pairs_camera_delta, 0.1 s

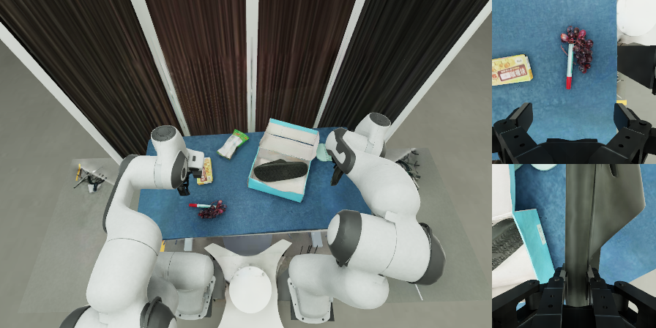R 406 17 1095, -8 49 87, 84 51 -21, 16. L -227 74 993, 2 49 87, -1 87 -49, 85. Camera 1213, -2 -48 -88

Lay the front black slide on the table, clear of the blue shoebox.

R: position x=+37 y=+14 z=+8 rotation rx=+3.3 ry=-4.7 rz=-6.2 grip=-16
